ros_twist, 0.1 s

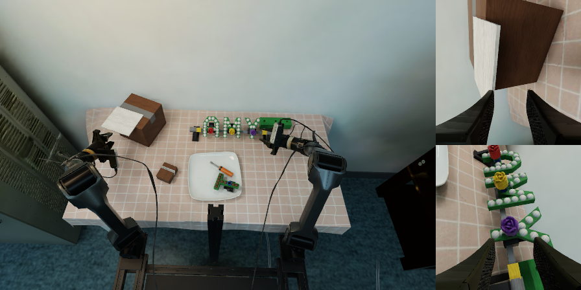R 459 -220 107, 57 72 -40, 71 -18 68, 42. L 392 452 146, 88 -18 -44, -44 4 -90, 35. Camera -190 -1 1019, 54 -1 -84, 1 -100 2

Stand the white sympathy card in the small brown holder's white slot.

right_twist: {linear: {x: 0.000, y: 0.000, z: 0.000}, angular: {x: 0.00, y: 0.00, z: 0.00}}
right_gripper: {position: 0.043}
left_twist: {linear: {x: -0.011, y: 0.031, z: -0.043}, angular: {x: -0.03, y: 0.12, z: 0.12}}
left_gripper: {position: 0.036}
